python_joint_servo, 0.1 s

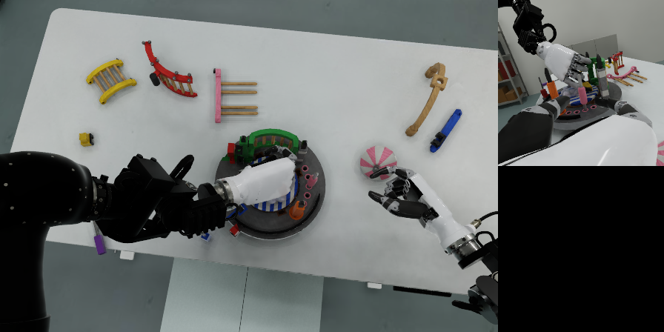R joints 19 -58 29 93 -34 2 24, 372 -208 89, 19 98 9, 96 -17 -22, 29, tips -25 134 201, -32 180 214, -39 127 163, -60 130 156, -82 134 150. L joints -90 8 42 -88 133 9 33, 407 -15 28, 50 1 -87, 1 -100 0, 45, tips 28 108 189, 29 188 199, 37 127 148, 58 132 142, 80 136 135. Camera 184 -1 773, 29 4 -96, 9 -100 -1
right.servo_j([0.326, -1.021, 0.514, 1.620, -0.599, 0.034, 0.423])
right.gripper.move(0.029)
right.move_thumb(-0.025, 0.134, 0.201)
right.move_index(-0.032, 0.180, 0.214)
right.move_middle(-0.039, 0.127, 0.163)
right.move_ring(-0.060, 0.130, 0.156)
right.move_little(-0.082, 0.134, 0.150)
left.servo_j([-1.575, 0.135, 0.728, -1.533, 2.320, 0.160, 0.579])
left.gripper.move(0.045)
left.move_thumb(0.028, 0.108, 0.189)
left.move_index(0.029, 0.188, 0.199)
left.move_middle(0.037, 0.127, 0.148)
left.move_ring(0.058, 0.132, 0.142)
left.move_little(0.080, 0.136, 0.135)

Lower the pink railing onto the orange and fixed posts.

right.gripper.move(0.034)
right.move_thumb(-0.025, 0.135, 0.201)
right.move_index(-0.032, 0.179, 0.214)
left.servo_j([-1.573, 0.139, 0.728, -1.530, 2.323, 0.171, 0.580])
left.gripper.move(0.066)
left.move_thumb(0.027, 0.105, 0.189)
left.move_index(0.028, 0.195, 0.198)
